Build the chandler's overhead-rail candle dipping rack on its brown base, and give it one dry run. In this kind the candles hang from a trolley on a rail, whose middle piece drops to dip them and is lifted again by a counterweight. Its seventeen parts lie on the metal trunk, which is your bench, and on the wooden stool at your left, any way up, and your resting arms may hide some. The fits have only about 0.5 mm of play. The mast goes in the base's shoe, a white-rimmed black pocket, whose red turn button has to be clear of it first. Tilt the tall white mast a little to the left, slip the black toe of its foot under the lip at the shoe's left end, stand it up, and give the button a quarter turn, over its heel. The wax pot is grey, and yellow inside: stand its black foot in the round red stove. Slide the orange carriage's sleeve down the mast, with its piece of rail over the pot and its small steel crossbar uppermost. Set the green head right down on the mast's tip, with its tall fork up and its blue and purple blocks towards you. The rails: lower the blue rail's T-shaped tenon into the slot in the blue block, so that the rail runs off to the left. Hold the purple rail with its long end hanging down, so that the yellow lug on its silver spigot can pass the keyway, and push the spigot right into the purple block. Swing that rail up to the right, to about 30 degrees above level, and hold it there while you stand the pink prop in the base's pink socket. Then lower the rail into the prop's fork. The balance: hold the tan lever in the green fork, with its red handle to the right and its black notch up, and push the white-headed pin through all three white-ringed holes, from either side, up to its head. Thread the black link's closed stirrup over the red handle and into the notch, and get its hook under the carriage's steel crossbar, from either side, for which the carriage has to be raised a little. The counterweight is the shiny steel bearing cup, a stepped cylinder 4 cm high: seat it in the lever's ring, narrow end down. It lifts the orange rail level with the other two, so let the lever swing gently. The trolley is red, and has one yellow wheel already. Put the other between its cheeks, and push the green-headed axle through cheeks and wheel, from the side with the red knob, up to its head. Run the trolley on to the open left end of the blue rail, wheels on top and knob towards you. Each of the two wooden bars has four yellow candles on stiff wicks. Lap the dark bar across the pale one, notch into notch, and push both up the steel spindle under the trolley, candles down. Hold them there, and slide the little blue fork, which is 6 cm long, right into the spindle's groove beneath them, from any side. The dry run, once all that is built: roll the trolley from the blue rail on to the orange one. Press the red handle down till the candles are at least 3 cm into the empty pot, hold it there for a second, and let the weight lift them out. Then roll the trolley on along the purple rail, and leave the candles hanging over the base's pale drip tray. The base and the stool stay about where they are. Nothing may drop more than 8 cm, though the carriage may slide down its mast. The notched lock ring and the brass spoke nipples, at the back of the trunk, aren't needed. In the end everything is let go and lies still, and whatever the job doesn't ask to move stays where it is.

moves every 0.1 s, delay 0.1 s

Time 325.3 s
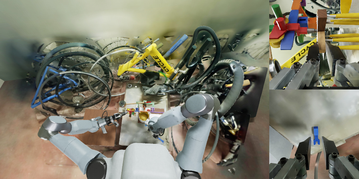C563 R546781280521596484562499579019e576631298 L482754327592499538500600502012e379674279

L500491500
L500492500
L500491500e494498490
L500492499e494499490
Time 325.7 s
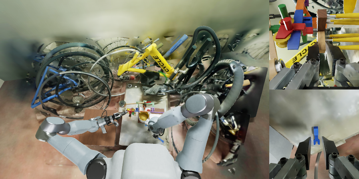C563 R546781280521596484562499579019e576631298 L482752327592499538500600502012e377672277

L500493501
L501496501
L500497501
L500498500
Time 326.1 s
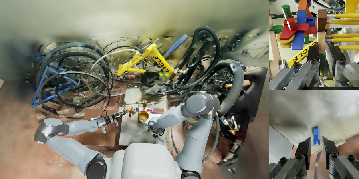C563 R546781280521596484562499579019e577632298 L482750327592499538500600502012e376672275

L500498500
L500498500
L500498500
L500498500
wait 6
R501508499500501501500
R502515498
R504518496
R504516497
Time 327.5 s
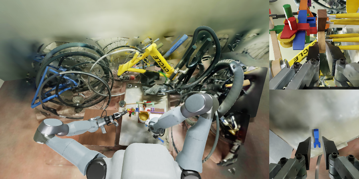C563 R546785279520597484562500578019e577635300 L482750327592499538500600502012e376672275

R503513497e508516506
R502510498e510515505
R500508497
R501507499
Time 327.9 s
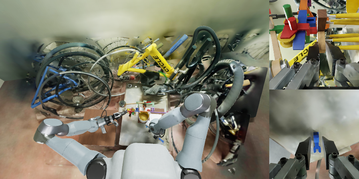C563 R547790278521597484562500578019e579641302 L482750327592499538500600502012e376672275

R501508499
R502508499
R502506499
R501503500
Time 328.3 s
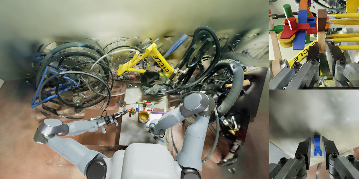C563 R548793278520597484562500578019e579643304 L482750327592499538500600502012e376672275

Re505503500
R500501500501500500480e505503500
R499501500501500501480
R499500499500500501489
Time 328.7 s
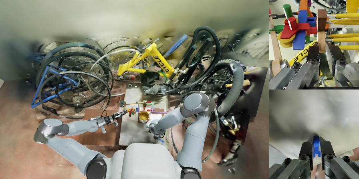C563 R548793278521597485562499578010e580645304 L482750327592499538500600502012e376672275

R499500498500500500492
R499500499500500500492
R499500499500500500492
hold
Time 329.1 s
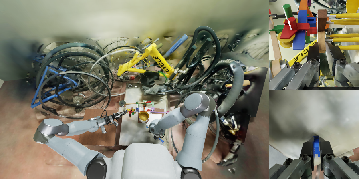C563 R548793278520597485563499578009e581644304 L482750327592499538500600502012e376672275

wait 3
R499487498499498501492
R499475496499497501492
R498477500500492503492
R497485501499487504492
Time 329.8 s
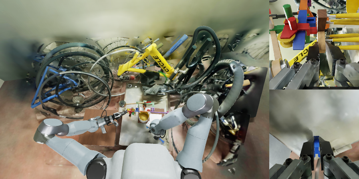C563 R548788277520597485559501580009e582640301 L482750327592499538500600502012e376672275

R498492500499485504492e495486494
R498495501499483504492e488485496
R500496500498482503492
R499496501498483504492
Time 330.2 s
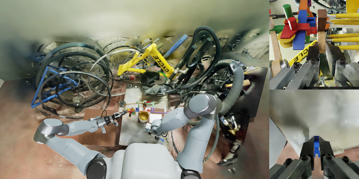C563 R546785278517598487538505592009e581634298 L482750327592499538500600502012e376672275

R497496501499483504492e486485495
R497496501499483504492e476480495
R500495503499482503492
R499495503500482503492
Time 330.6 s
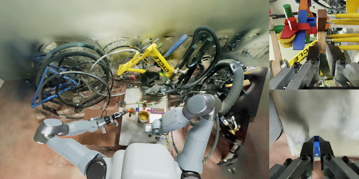C563 R544783279513599489512509599009e577630297 L482750327592499538500600502012e376672275

R497495503500482503492e488488495
R496495502499482503492e487488495
R497495505500482502492
R495495505500482502492
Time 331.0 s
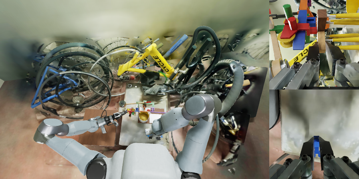C563 R542781280511599492484509598009e573625295 L482750327592499538500600502012e376672275

R494494505501482502492
R494493506501482502492e503495495
R493493505501482502492e507497496
R491494506501483503492
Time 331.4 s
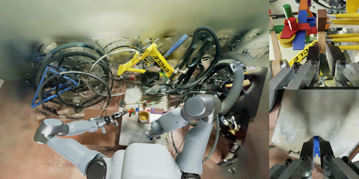C563 R540779282509599496458507590009e571622293 L482750327592499538500600502012e376672275

R491493506501482502492
R492492509501482501492
R490491509502482501492e510500498
R489491511503482501492e516504500
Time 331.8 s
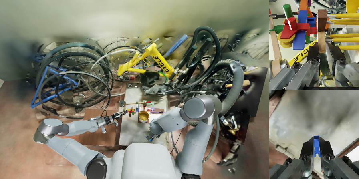C563 R536776286507600501432504573009e569619291 L482750327592499538500600502012e376672275

R485492508502482502492
R485491508502482501492
R486489510503482500492e507501499
R485489511503482500492e514506502
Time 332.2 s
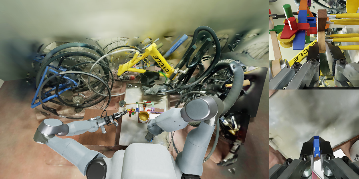C563 R531773288505600505417502555009e571619290 L482750327592499538500600502012e376672275

R481490508503483501492
R481489508504482501492
R482488508505482500492e504502501
R483488507505482499492e510507504
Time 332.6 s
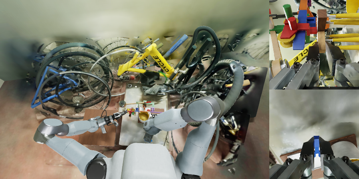C563 R524768292503599511405499531009e571618289 L482750327592499538500600502012e376672275

R479489504504482500492
R480488505505482500492
R481488508507482500492e501503502
R482488509507483500492e507508505
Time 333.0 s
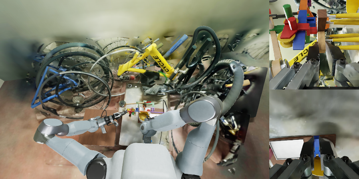C563 R516764295499598519400498504009e571619290 L482750327592499538500600502012e376672275

R480489507506484500492
R481489509507483500492
R481489511508482500492e505506504
R482488512508483501492e513512507
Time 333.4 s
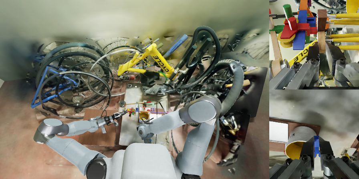C563 R508759299493596529402500479009e571619290 L482750327592499538500600502012e376672275

R488494504503491501492
R491495505503493501492
R489494509504491501492e510510506
R490494510504491501492e513514508
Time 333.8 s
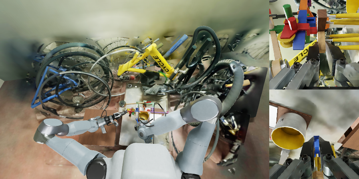C563 R502756302487593533407500463009e574622292 L482750327592499538500600502012e376672275

R492497505502495501492
R494498506502498500492
R495498508502498500492e508513508
R495498508e513517509
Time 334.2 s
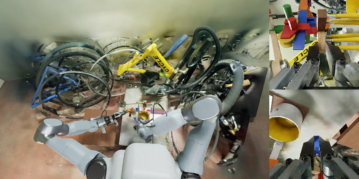C563 R499755305484592536410501456009e576625294 L482750327592499538500600502012e376672275

R495499506500499501492
R494498507
R495498508501499501492
R497499506e509514506
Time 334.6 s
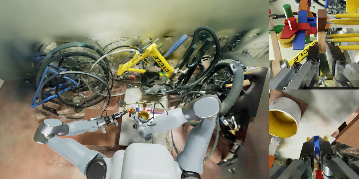C563 R497754307482592536411501454009e579629296 L482750327592499538500600502012e376672275

R500500503e509514506
hold
hold
R500499502
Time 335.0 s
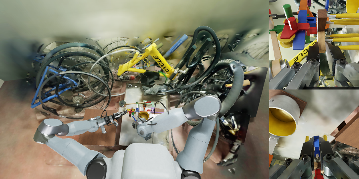C563 R497754308482591536412501453009e581632297 L482750327592499538500600502012e376672275

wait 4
R499500503
R498500505500499499492
R498500506
R497500506e504512506
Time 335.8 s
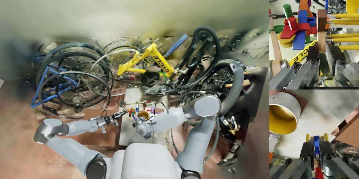C563 R497754309482591536412502453009e581633297 L482750327592499538500600502012e376672275

R497500506e506515507
R496501504
R496500505
R496500506
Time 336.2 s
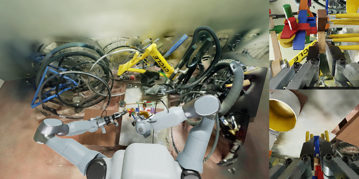C563 R495754312482592536412502453009e583636299 L482750327592499538500600502012e376672275

R496500506e503512505
R496500505e504514506
R496500504
R496499505
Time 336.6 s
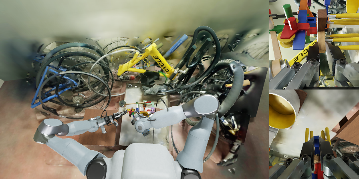C563 R494754314482592536412502453009e584639300 L482750327592499538500600502012e376672275

R496499506
R496500506e501510505
R496499507e503513505
R496499507
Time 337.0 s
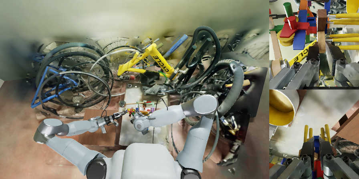C563 R493754316482592536412502452009e584641301 L482750327592499538500600502012e376672275

R497499504
R499500502
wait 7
L500500500500500500514
L500500500500500500509
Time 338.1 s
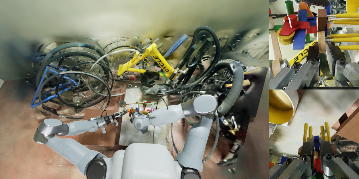C563 R492754317482592536412502452009e584643302 L482750327592499539500600502012e376672275

L500500500500500500506
R500500497
R500500498
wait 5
R500501499
hold
R500502499
R500503499
R500502499500500499514e502509503
